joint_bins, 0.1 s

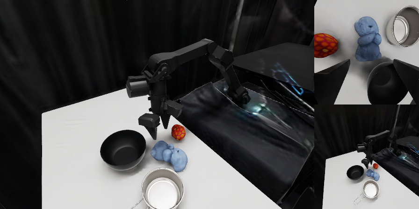R joints -7 129 118 -73 -17 -127, 466 -5 117, 13 28 -95, 84 48 25, 86. Camera 680 342 523, -42 -71 -57, -85 52 -2

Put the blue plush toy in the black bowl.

130 129 117 140 128 130 255
